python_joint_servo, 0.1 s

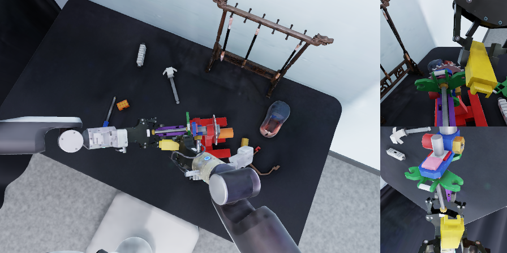R joints 116 45 -116 -106 -137 -9 -41, 418 -4 280, 16 62 -77, -79 -39 -48, 26. L joints -79 63 110 -115 -58 2 6, 443 75 188, 59 -69 -42, -81 -54 -25, 28. Camera 321 -96 1029, 21 11 -97, 48 -88 0
right.servo_j([2.030, 0.789, -2.033, -1.850, -2.394, -0.151, -0.708])
right.gripper.move(0.026)
left.servo_j([-1.381, 1.105, 1.921, -2.011, -1.004, 0.030, 0.102])
left.gripper.move(0.028)

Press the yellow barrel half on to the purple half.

right.servo_j([2.055, 0.777, -2.060, -1.848, -2.383, -0.148, -0.700])
right.gripper.move(0.000)
left.gripper.move(0.000)
